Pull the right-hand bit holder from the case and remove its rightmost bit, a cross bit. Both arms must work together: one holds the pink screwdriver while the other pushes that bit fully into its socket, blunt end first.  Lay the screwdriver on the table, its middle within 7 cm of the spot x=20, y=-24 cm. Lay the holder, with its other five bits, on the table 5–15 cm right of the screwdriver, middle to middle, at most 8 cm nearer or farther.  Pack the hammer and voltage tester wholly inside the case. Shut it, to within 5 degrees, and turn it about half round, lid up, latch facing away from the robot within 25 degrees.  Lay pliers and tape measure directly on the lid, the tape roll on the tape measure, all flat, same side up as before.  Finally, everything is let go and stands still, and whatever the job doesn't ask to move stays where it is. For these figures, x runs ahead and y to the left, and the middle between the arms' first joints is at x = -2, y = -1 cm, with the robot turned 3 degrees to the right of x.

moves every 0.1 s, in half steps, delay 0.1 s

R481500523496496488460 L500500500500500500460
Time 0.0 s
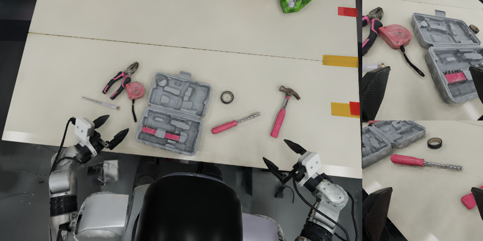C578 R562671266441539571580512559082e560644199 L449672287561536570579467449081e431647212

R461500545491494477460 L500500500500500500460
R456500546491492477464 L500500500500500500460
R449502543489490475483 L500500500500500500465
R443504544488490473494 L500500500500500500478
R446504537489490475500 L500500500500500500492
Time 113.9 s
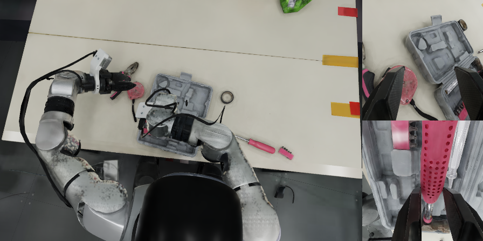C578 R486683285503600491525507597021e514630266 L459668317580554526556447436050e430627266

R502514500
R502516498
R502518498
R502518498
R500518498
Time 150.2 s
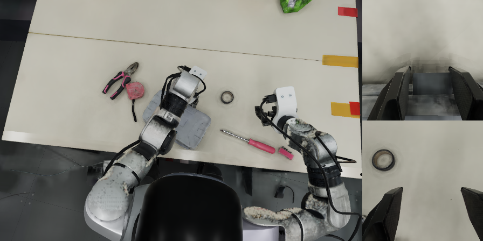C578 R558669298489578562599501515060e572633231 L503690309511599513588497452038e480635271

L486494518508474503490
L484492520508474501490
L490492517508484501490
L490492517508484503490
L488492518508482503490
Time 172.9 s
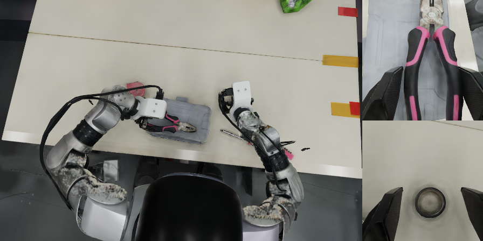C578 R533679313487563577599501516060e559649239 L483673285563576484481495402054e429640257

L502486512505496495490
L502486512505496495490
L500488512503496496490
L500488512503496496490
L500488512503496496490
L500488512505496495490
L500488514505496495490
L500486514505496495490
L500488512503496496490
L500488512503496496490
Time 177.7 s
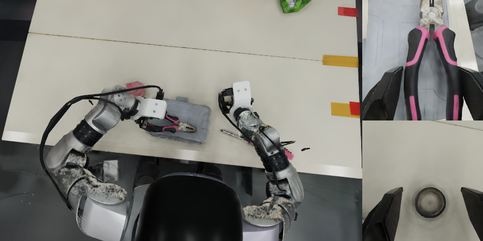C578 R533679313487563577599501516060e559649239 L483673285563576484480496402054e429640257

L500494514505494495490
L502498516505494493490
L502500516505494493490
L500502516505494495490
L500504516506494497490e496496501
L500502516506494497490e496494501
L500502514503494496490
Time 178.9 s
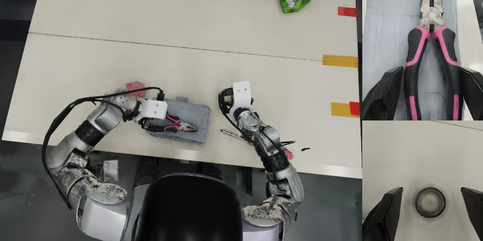C578 R533679313487563577599501516060e559649239 L484678286564575486482497402054e429641257

L500492512503496496490
L500492512504494498490
L500492512504494498490
L498492512504494498490
L498492514504496498490
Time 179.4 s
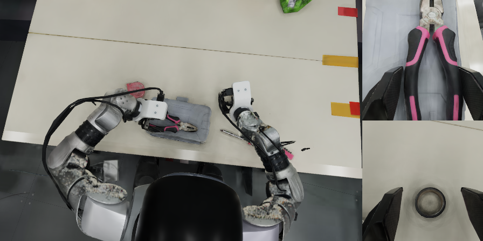C578 R533679313487563577599501516060e559649239 L484678286564575486482497402054e429641257

L500490514504496498490
L498492512504496498490
L500492512504494498490
L500490512506494497490
L500490512506494497490
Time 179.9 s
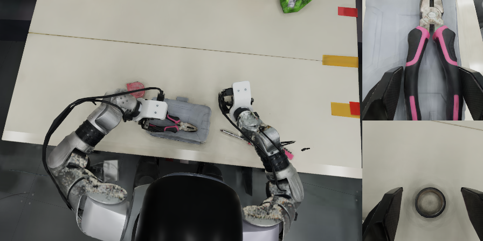C578 R533679313487563577599501516060e559649239 L484678286564575486482497402054e429641257

L500492512505496495490
L498492512503496496490
L498492512503496496490
L498492512504494498490
L498490514504494498490
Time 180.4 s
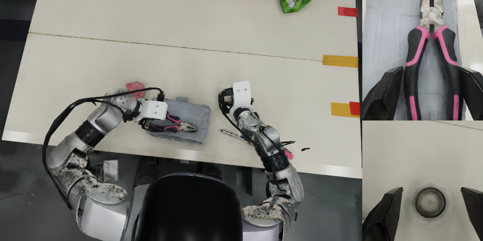C578 R533679313487563577599501516060e559649239 L484678286565575486482498402054e429641257

L498490512504494498490
L498492512504496498490
L498490512504496498490
L498492514504496498490
L498492514504494498490
L498492514504494498490
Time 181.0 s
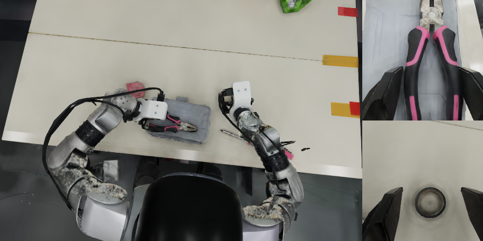C578 R533679313487563577599501516060e559649239 L484678286565575486482497402054e429641257

L498490512504494498490
L498490512504496498490
R500512500500486500500 L498490512504496498519
R500524500500472500500 L498492514504496498519
R504536499500464498500 L494466517504492499514
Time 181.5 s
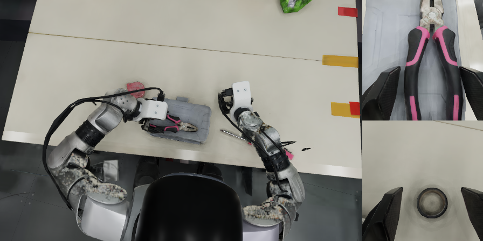C578 R533680312482563576598502521060e559649239 L484678286564575486482497402065e429640257

R502534500500460500500 L489440522502490504500
R504532499502474500500 L475434538498484514500
R506532501502486498500 L462446551495478523500
R502530502 L451468561494470529500
R502532500 L444486564492468533500e509450535
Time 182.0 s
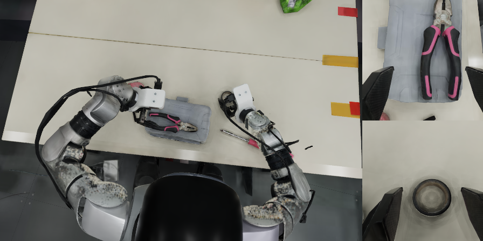C578 R533688312467562571591502540060e561647239 L480669292556582489489494401074e429634262

R502518502 L440496566494466535500e513452535
R504510499 L438502564494466533500
R504504499 L443512562494466531500
L442516566498466533500
R502504500 L461510545501476520500
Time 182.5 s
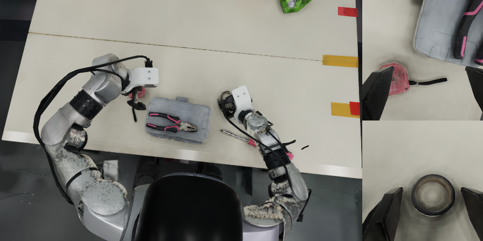C578 R533690312467562571591501541060e560648239 L468670305533594494513489401074e433626270

L463510541502476518500
L467510541504478518500e520484518
L467510545507478519500e527482519
L479506527503484510500
L486510520503486506500
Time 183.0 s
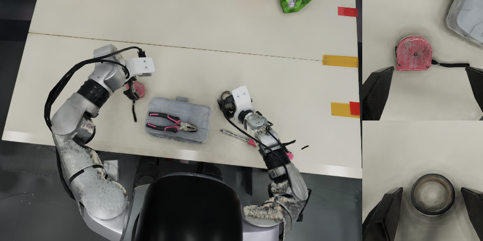C578 R533691312467562571591501541060e560648239 L460674313516599498528493404074e439623274

L491506523505488505500
L491504525505488505500
L489502526505488507500
L489502524507490505500
L491502521507490505500
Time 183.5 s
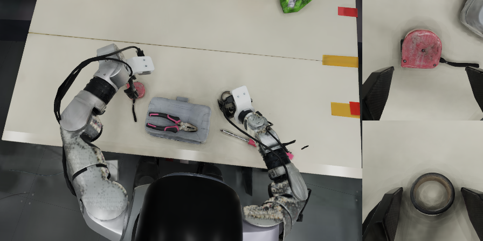C578 R533691312467563571591501541060e560648239 L458678315510599498535495406074e443624276

L493500521507490505500
L492500519505490505500
L494496517504494501500
L496494513504496499500
L499492510
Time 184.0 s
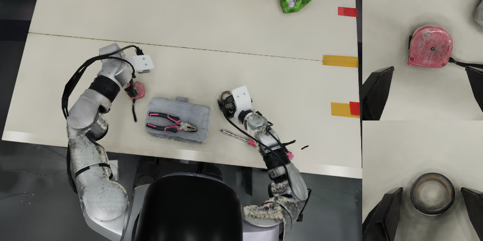C578 R533691312467563571591501541060e560648239 L456680317505600499539497408074e445625277

L503490510
L503490510506498497500
L503490510506498497500
L503490510
L503492510
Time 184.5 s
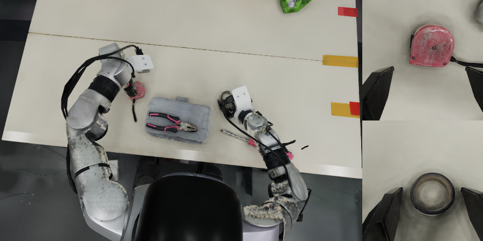C578 R533691312467563571591501541060e560648239 L456680317505600500538498408074e445625277

L501492508
L501492508
L503492508
L503494508
L503494508
L503494508
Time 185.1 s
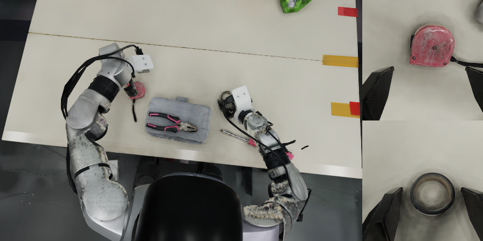C578 R533691312467563571591501541060e560648239 L456680317505600500538498408074e445625277

L501494508
L503494508
L503494508
L503494508
L503494508
L503494508
L503494508
L503494508
L501494506
L501494506
L501496506
L501496506
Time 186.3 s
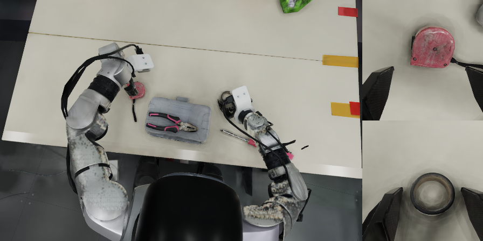C578 R533691312467563571591501541060e560648239 L456679318505600501539499408074e445625277

L501494506
L502494504
L503494506
L501494506
L501496506
L501496506
L501496506
L502494504
L502494504
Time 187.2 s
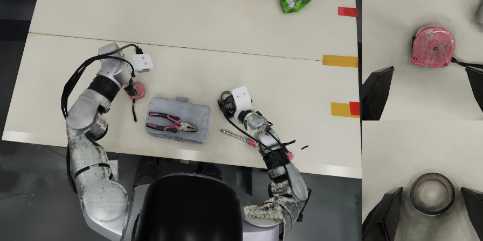C578 R533691312467563571591501541060e560648239 L456679318505600501539499408074e445625277

L501496504
L501496506
L501496506
L501496504
L502494504
L501494504
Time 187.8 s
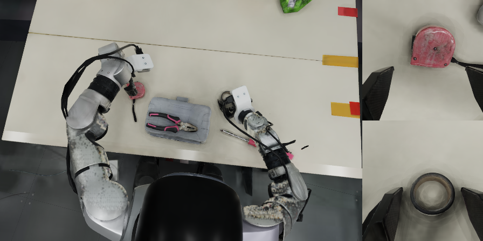C578 R533691312467563571591501541060e560648239 L456679318505600501539499408074e445625277

L501496506
L501496506
L501496504
L501496504
L501496506
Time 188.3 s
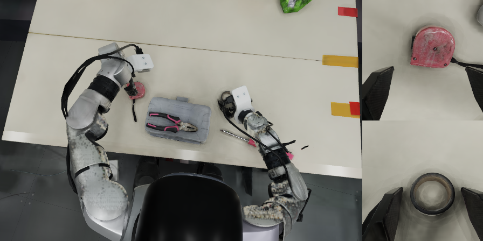C578 R533691312467563571591501541060e560648239 L456679318505600501539499408074e445625277

L506512503502506498500
L510528501500512500500
L508524501500510500500
L504522503502508500500
L502522504502508500500
L502522502502506500500
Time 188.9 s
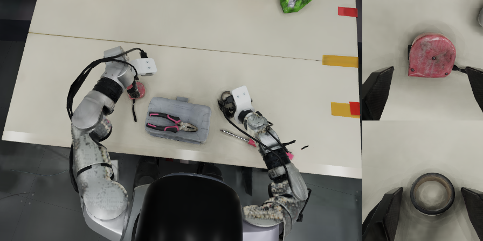C578 R533691312467563571591501541060e560648239 L458684317506600500532498405074e447627277

L500518502
L500516502
L500514502
L499514504
L499514504
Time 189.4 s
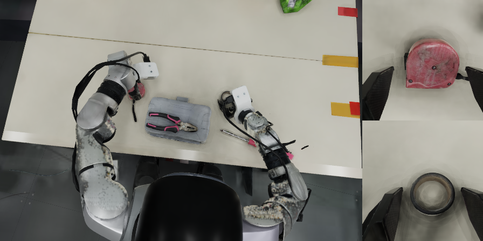C578 R533691312467563571591501541060e560648239 L459688317505600500529499404074e449629277

L498516502
L498510502
L498504502
hold
hold
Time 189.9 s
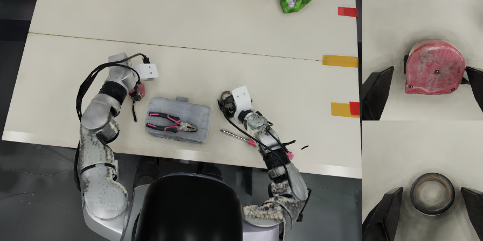C578 R533691312467563571591501541060e560648239 L458691317505600500530499404074e450630277

hold
R500500500500500500472 L500500502500498498472
R500500500500500500472 L500500502500500500472
R500500500500500500485 L500498500500500500485
R500500500500500500490 L500498500500500500490
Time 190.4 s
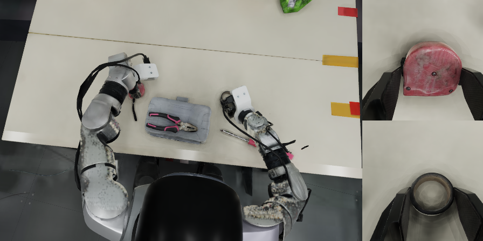C578 R533691312467563571591501541043e560648239 L459691317506600500530499404056e451630277

R500500500500500500490 L498498500500500500490
R500500500500500500490 L498498502500500500490
L498498502
hold
hold
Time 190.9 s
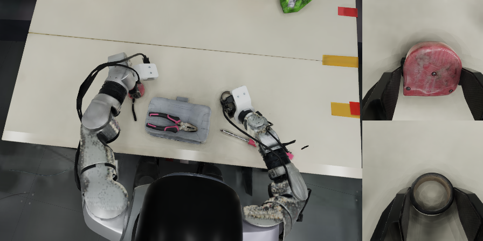C578 R533691312467563571591501541043e560648239 L458691317506600500529499404056e450630277

hold
R502478500 L502470502
R502454498 L502442502
R509438493500494502490 L514434496502514500490
R517432490501486504490 L527444490500528500490
R524432485500480502490 L534456485500540500490
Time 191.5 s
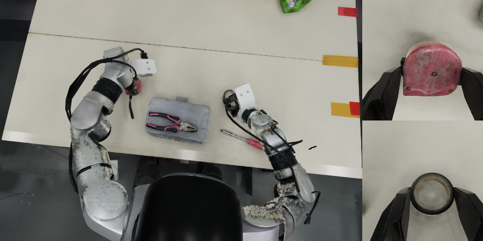C578 R535684311466563570590500543043e563644238 L458683317505600501526499404056e446627277

R524432481501478504490 L538462485500544500490
R526432481501478504490 L540466485502548500490
R526432481501478504490 L542468484502548500490
R515454490502486504490 L542468484502546500490
R506476497502494504490 L544470482502546500490
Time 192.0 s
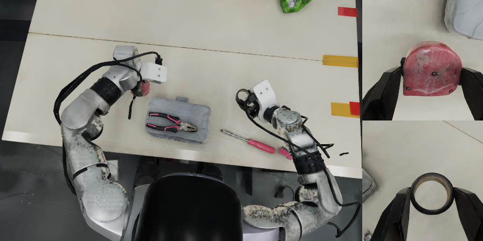C578 R542671307456564563582501557043e570635236 L466675314504600499493499400056e443622277

R500488502 L544474482502546500490e505470505
R502492502 L544474482500548500490e509468507
R504492503 L546480478498546498490
R504492503 L547486476498546498490
R504492503 L550484477498546498490
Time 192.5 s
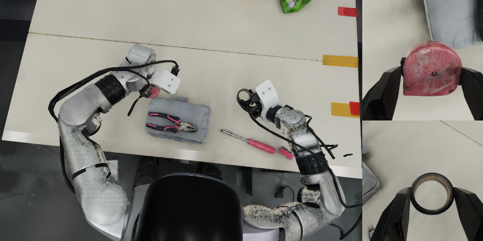C578 R542670306453563562581502559043e571634235 L474671310502600499459500409056e445618278

R504494503 L550482479500546498490
R504494503 L548484480500546498490
R504492503 L548484480500546498490e523478507
R504492503 L550486481500548498490e527476509
R504492503 L550490477498546496490
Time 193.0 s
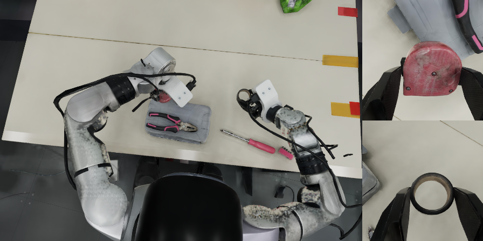C578 R542670306453563562581502559043e571634235 L484668306500600498430499429056e449616279

R504492503 L549496476496546497490
R504492503 L548494480498544496490
R504494501 L550494481499544496490
R504498501 L546496482499544496490
L546498482499544496490e539486503
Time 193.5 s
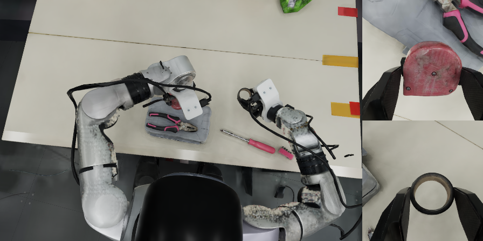C578 R542669307453562563581502559043e571634235 L494668300500600495409498458056e456614281

L544500484499544496490e540486501
L531500488498528496490
L526506487496524497490
L527504490498522496490
L529504490499524496490
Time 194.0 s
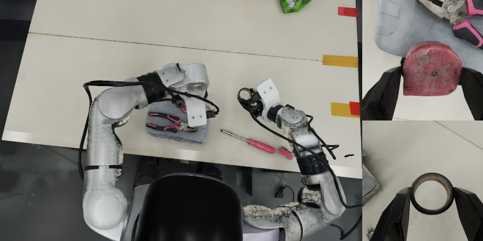C578 R542669307453562563581502559043e571634235 L501669297499600494401498485056e463613281

L520500495499516496490
L516502496499512496490
L516506498499510496490e518494498
L516508496499512496490e518494498
L514510496498510498490
